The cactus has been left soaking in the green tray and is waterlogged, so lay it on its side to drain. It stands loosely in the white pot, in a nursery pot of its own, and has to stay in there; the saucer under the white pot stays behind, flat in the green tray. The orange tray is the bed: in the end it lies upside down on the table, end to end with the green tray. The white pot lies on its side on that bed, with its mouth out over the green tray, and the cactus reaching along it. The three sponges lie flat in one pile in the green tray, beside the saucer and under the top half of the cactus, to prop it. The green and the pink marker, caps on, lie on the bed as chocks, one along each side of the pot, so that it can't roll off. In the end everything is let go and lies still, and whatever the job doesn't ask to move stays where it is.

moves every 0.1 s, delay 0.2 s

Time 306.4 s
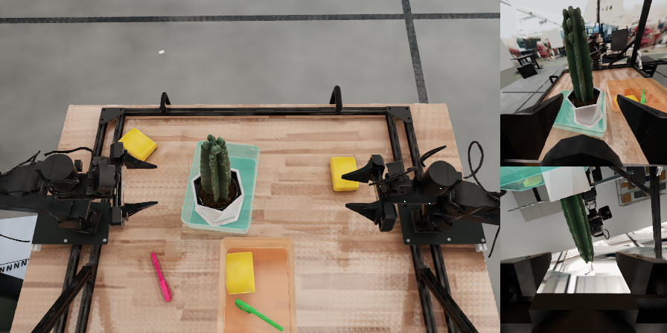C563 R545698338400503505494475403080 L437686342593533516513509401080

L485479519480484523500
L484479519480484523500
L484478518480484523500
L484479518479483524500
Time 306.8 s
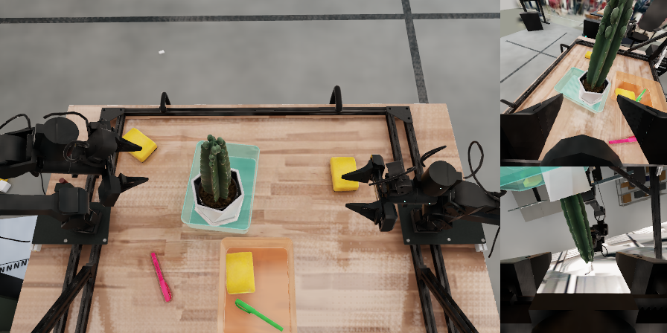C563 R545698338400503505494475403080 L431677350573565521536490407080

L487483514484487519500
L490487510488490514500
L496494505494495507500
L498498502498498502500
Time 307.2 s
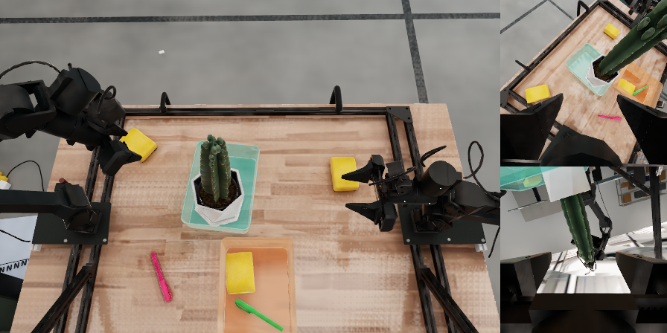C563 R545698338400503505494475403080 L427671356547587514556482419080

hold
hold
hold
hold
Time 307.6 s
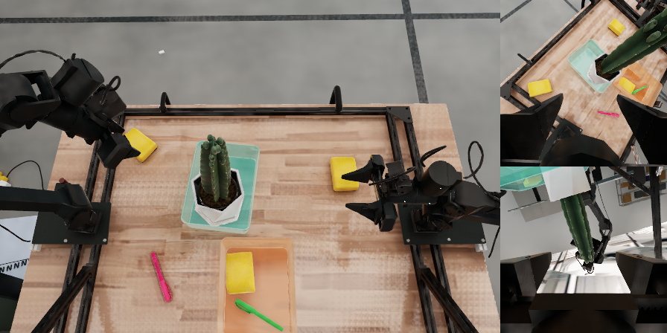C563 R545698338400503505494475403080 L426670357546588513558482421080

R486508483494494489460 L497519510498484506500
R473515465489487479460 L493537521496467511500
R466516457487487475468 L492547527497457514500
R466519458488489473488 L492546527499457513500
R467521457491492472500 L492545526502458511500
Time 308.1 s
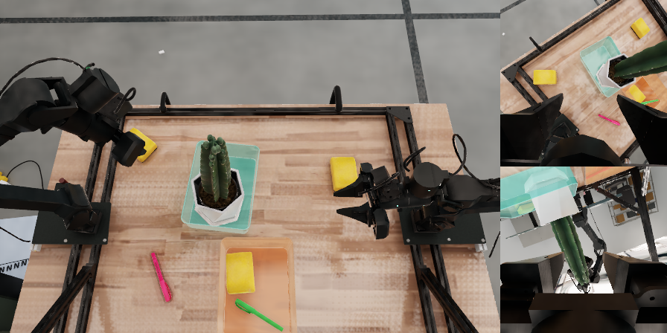C563 R537703327404526490500465406039 L424682363527593523584488447080

R467521458493495471500 L491546527504458510500
R467519457494497472500 L492546526507458510500
R467519459495499472500 L492546527510458509500
R468519458498501472500 L491547527513460509500
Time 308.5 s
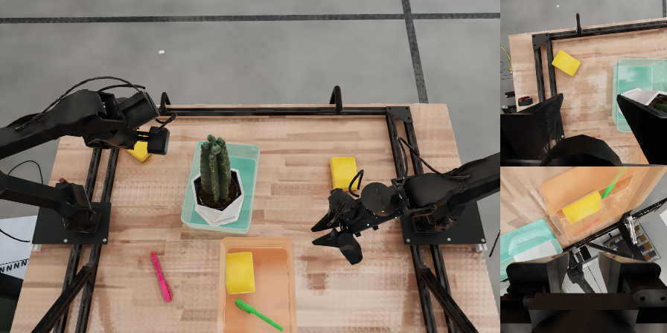C563 R524712310423561479490456411036 L421701373495594535600505503080

R469519458499503472500 L492547527515461508500
R469519458501505473500 L492548527519462508500
R469519459503507473500 L492548528521463508500
R469518459505508473500 L493539523518472507500
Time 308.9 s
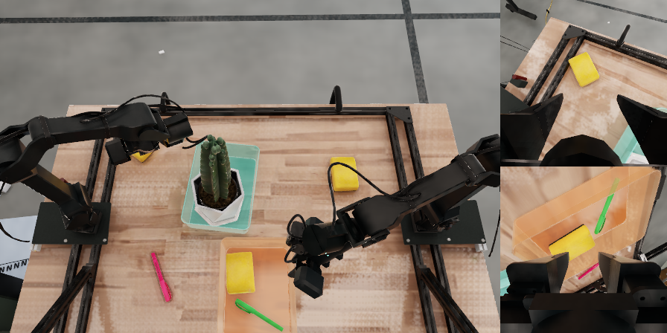C563 R511720293451585480471463412036 L418720383462582542582510556080

R469517460506508474500 L495529518515480505500
R475524467507507478500 L498514509508490502500
R481532474507506481500 L500504503503497500500
R491534487506503487500
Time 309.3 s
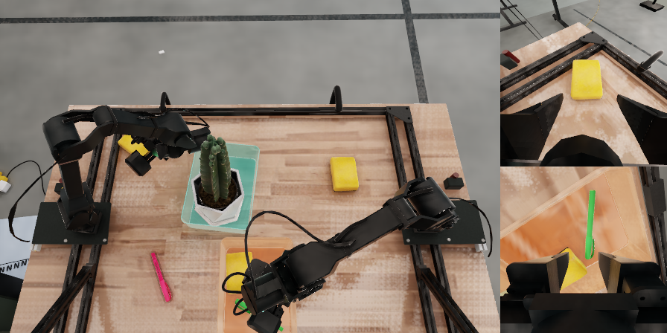C563 R499728277482598492451484414036 L415733390443570543560500580080

R498530497504501492500
R499516501501501497500
R499505501
hold
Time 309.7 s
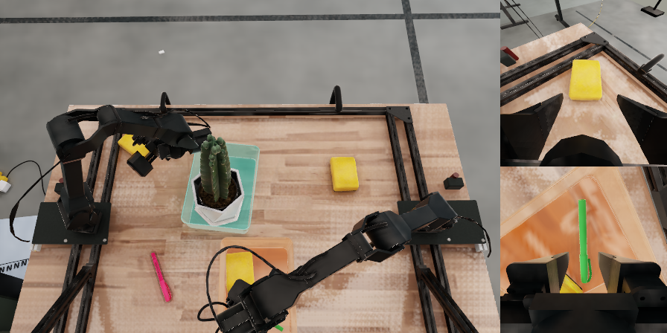C563 R497740274495600499448497415036 L415733390443570543561500579080

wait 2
R500515500500499500500 L494516501500502500500
R500531499 L488530502500504501500
R500529500 L488527504500503501500
R500520500 L491515505
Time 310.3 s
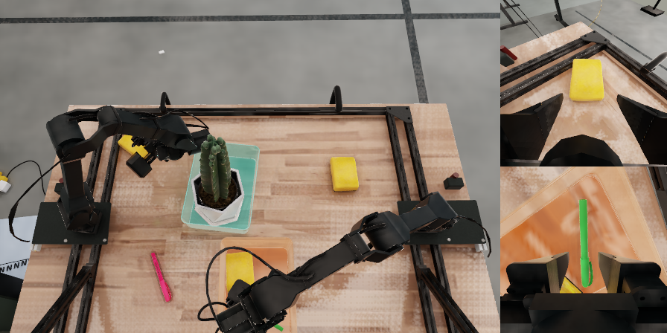C563 R497745274495600499448496415036 L413739391444570545563500578080

R500508500 L492509506
R500504501 L492510506
R501503500500499499464 L495506504500500500468
R501503500500499499464 L498502501500500500468
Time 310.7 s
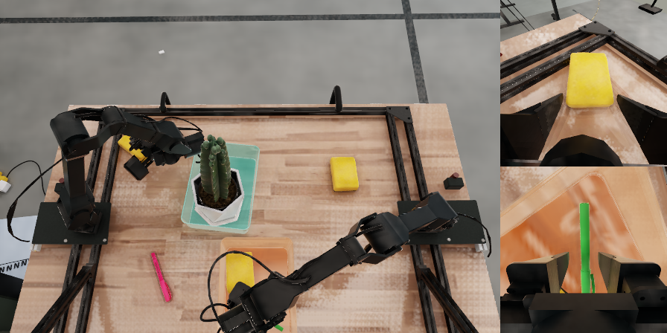C563 R497749274494600498448495415036 L410744393445570545563500577080

R501503500501499500477 L501500500500501500479
R501503500501500500490 L500500500500500500489
R501503500500500499490 L500500500500500500489
R501503501500500499490 L500500500500500500489
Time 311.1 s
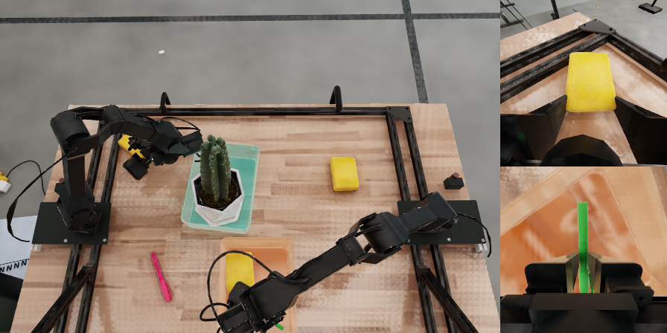C563 R497749275494600499449496414010 L409745393445570545564500577061

R500480501499500502490 L501478499498502500490
R501459500498500503490 L502457499497504500490
R500448502496501507490 L509449497488515501490
R500447503495501510490 L514453494480524501490
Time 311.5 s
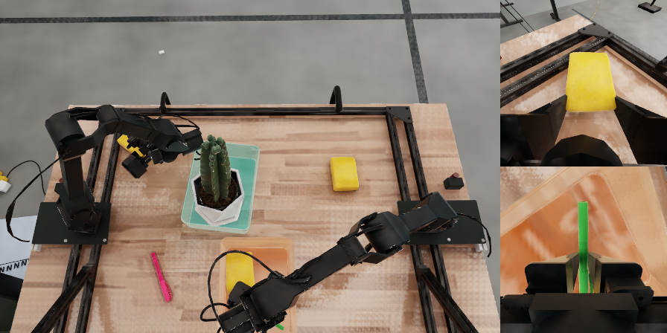C563 R497743274492600498449494414010 L410736393446571545566502575061

R502470520496510506490 L518458492475531500490
R505488537498518501491 L518463490475534500490
R512499549499523497491 L518468490477537499490
R520500550499524496491 L518472489478539499490
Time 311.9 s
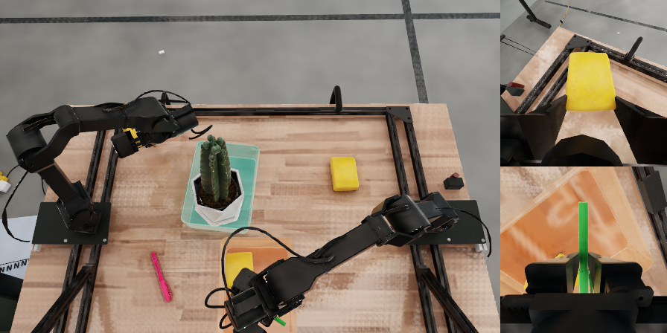C563 R498729282484599494439486422010 L417719391463584539589521541061

R529498545499525496491 L519478489481540498490
R534496542500525496491 L519481489483540497490
R538497538500525497491 L519486489485541495490
R540500536500525497491 L519489489486541494490
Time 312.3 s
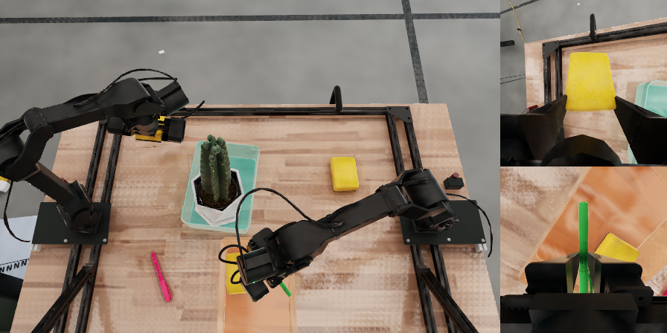C563 R508728300488599499416489447010 L424709387484595528596521482061

R538508535500526497491 L519494490489542493490
R535515536500526497491 L519498491492542492490
R528526536500526497491 L519504493494542490490
R521532536500526497491 L520508494495542489490
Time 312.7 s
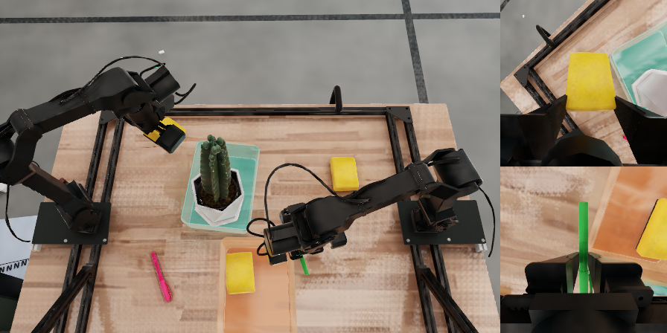C563 R523731314493600504402493481010 L432706383507599514571505430061

R513529528500521498491 L520514496498542487490
R507522521500515499490 L521518497500541486490
R503511510500507500490 L522524501503539484490
R501503504 L523528503504538482490
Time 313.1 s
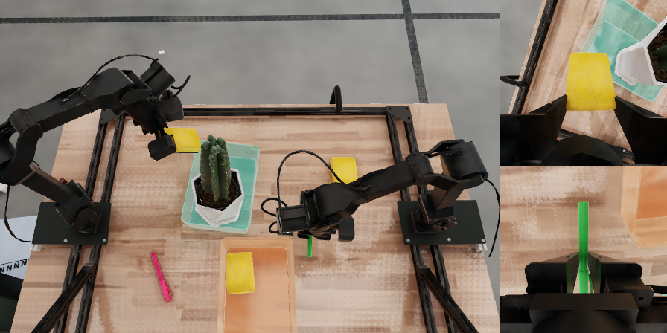C563 R530741326496600506401496510010 L440711381529596500520494402061

L531527500504527486490
L539523496503516491490
L537515493501506496490
L529511494
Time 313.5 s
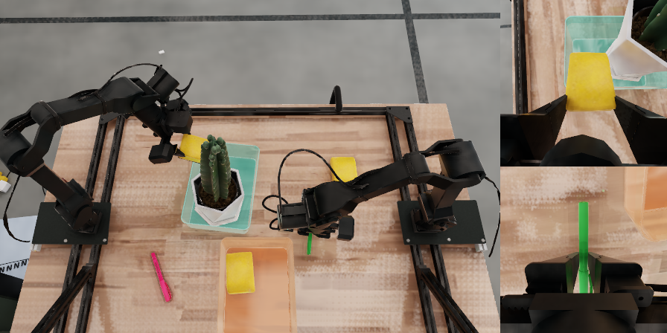C563 R530742327497600506401496512010 L452722381545589490481499402061

L515504497
L505501500
hold
hold
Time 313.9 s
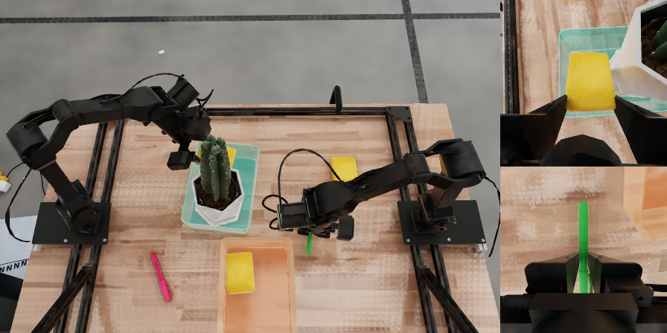C563 R530742327497600506401496512010 L459724379546588489479499402061

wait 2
R499504500 L502511500500500501490
R500508500 L503519499
R500508500 L502517499500500502490
R500507499 L502513499
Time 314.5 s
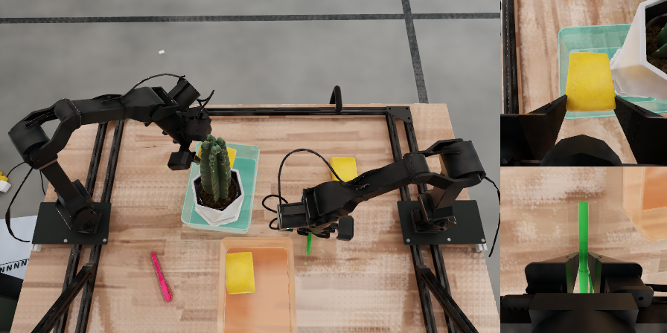C563 R530743327496600506401495512010 L460728379545589489479499402061

R501508500 L503511500
R501507500 L502511500
R501505500 L501507500
R501505500 L501506500
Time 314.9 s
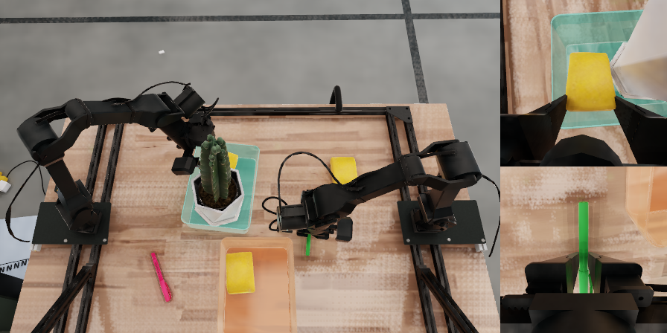C563 R530746327496600506401495512010 L461733379544589489478498402061

R501506500 L501505500
R501505499 L500505500
R500504500 L500505500
R501504500 L501505500
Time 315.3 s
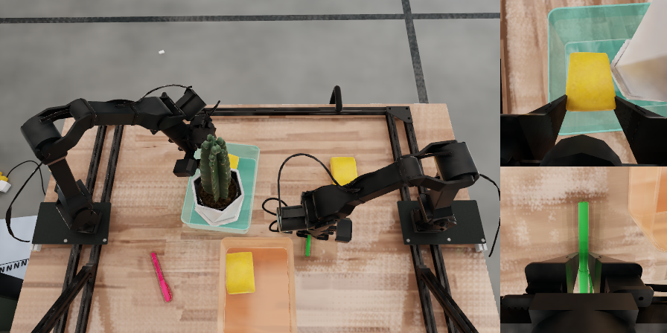C563 R530747327496600506401495512010 L461735379544589489478498402061

R502505500 L501504500
R501503500500501499519 L500503500500500500515
R501502500500500499519 L500502500500500500515
R500501500500500500515 L500500501501500500511
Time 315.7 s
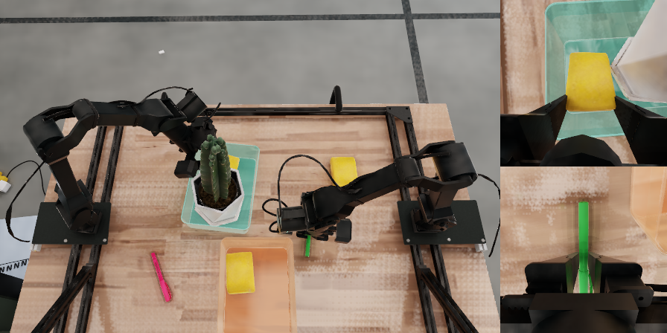C563 R530749327496600506401496512012 L461736379544589489478498402063

hold
hold
hold
hold
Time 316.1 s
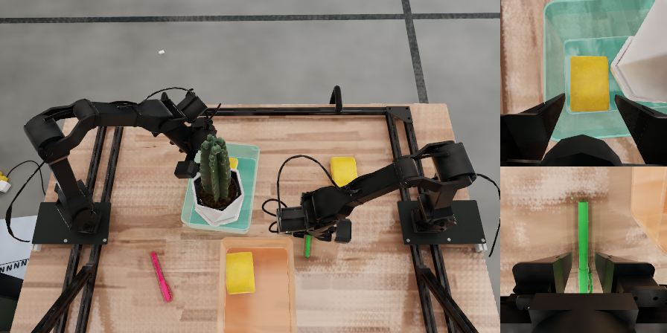C563 R530749327497600506401496512027 L461737379544589489478499402074

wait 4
R506483504504499500540 L492479501
R512466508508498500540 L485458503
R525472521520495500539 L473454506
R535487532529494500519 L465462505
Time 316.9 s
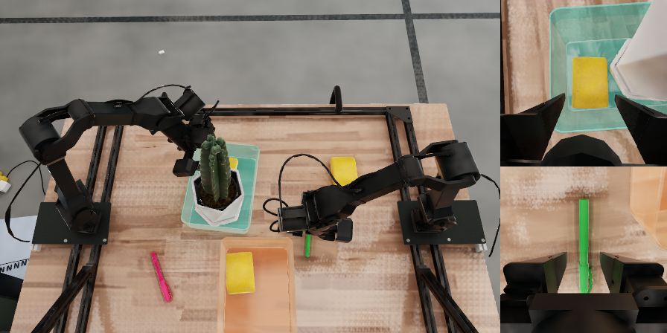C563 R532743329497599512401495510060 L458729379543589490479499402074

R541494538534494499508 L462474495497496503506
R542493539533495498500 L464483483494491505506
R542492539533497496500 L469495466490486508500
R542492539533498494500 L473502455488483510500
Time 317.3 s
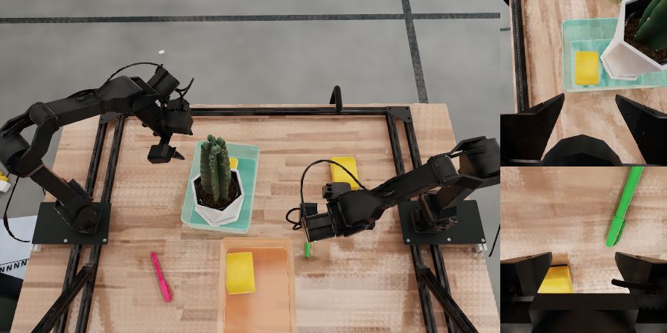C563 R547738342494586551400495498078 L444716378542590489484495401079

R534494531526500494500 L478506448489484512500
R526495523519501495500 L481506448490485513500
R513497512510501498500 L486506446492488513500
R504499504503500499500 L490506445493490513500
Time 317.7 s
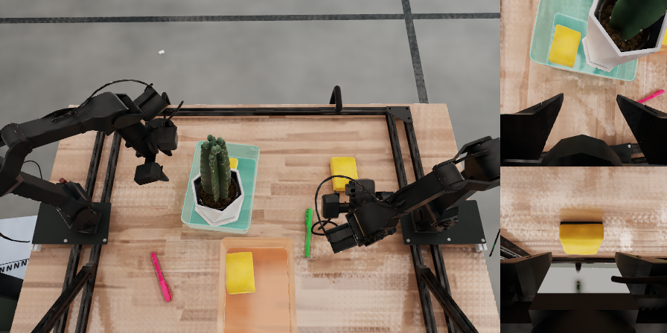C563 R561735355499562579400504496078 L435717359530594484508481402079

L496505445496491513500
L499506446497491513500
L506506447500491512500
L511506447501490512500
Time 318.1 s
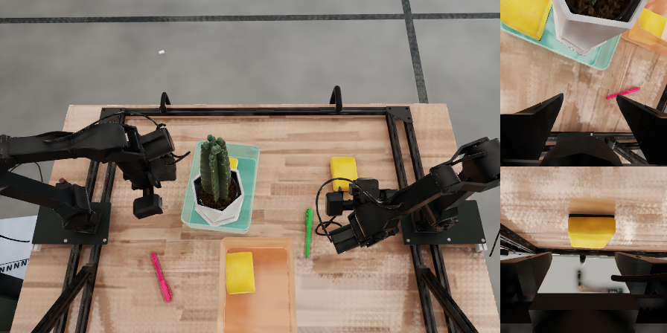C563 R562735356500559581400505496078 L433719337515597481525478406079

L519505449503485510500
L523505452504481509500
L530504455505477508500
L535504459506473507500
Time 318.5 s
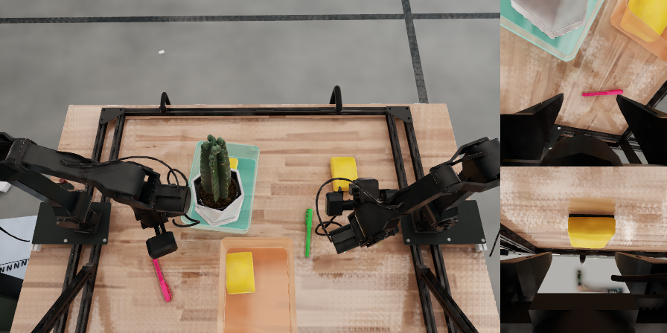C563 R562735356500559581400505496079 L439722316503599486546486412079

L540505465507470505500
L544504469507467504500
L548503476507466503500
L551503480507465502500
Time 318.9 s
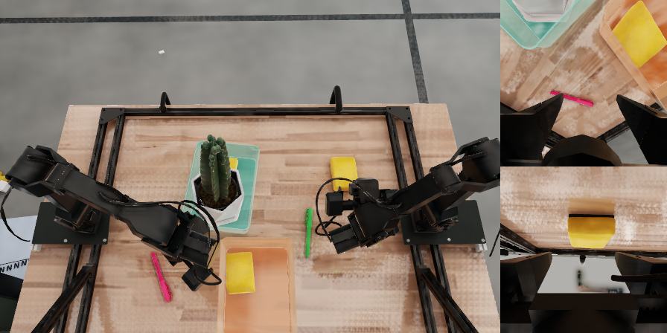C563 R562735356500559581400505496079 L455724301499600496577498436079

L553503487507464501500
L553502490507465500500
L543501494506472500500
L532501497504479500500
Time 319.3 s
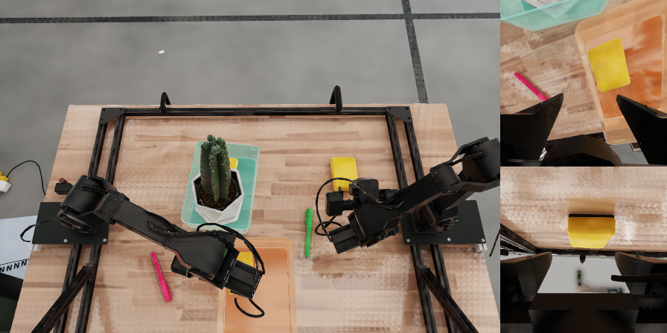C563 R562735356500559581400505496079 L476726294497600506598504481079

L516501499502490500500
L505501500501497500500
hold
hold
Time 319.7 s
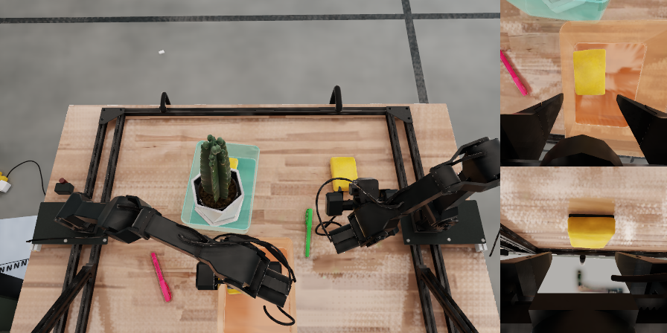C563 R562735356500559581400505496079 L484727294495599510600505500079

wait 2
L502521497501496502500
L505542496502492503500
L503540497502493503500
L501526499501497501500
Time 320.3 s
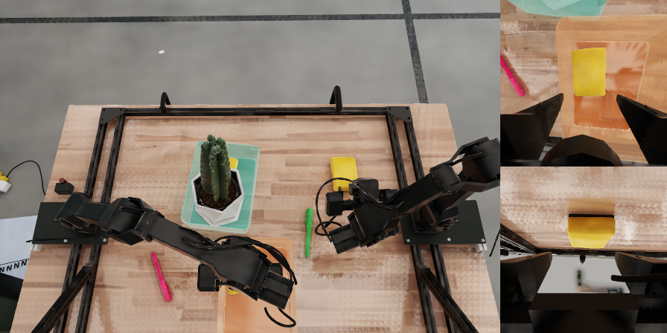C563 R562735356500559581400505496079 L485734293493599511600507504079

L500517500
L500517500
L500510500500500500469
L499503500500500500469
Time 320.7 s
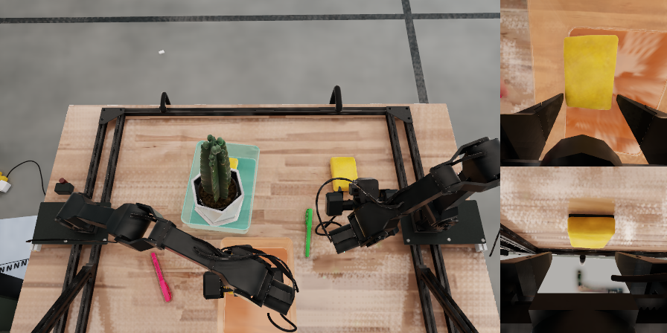C563 R562735356500559581400505496079 L485743293492599511600507507079

L500500500500500500480
L500500500500500500486
L500500500500500500486
L500500500500500500486
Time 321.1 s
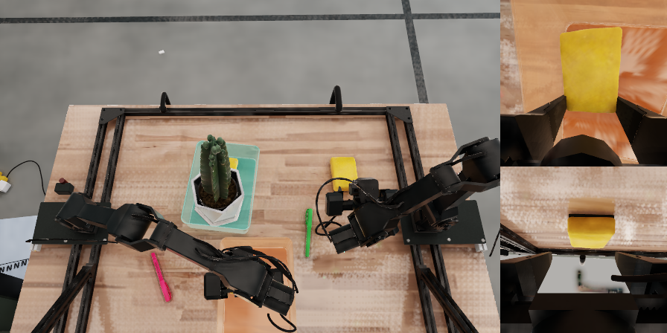C563 R562735356500559581400505496079 L485744293492599511600507507063

L500476500499500498490
L499454500498500496490
L497443501497502492490
L493447502496505491490
L477463508495515494490
L463474512495525497490
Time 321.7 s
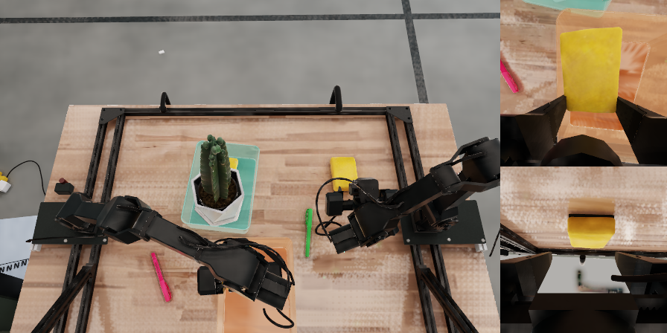C563 R562735356500559581400505496079 L484725293501600508600499504063

L452485516496532499490
L449488518497533499490
L447492522497533499490
L448493522497532499490
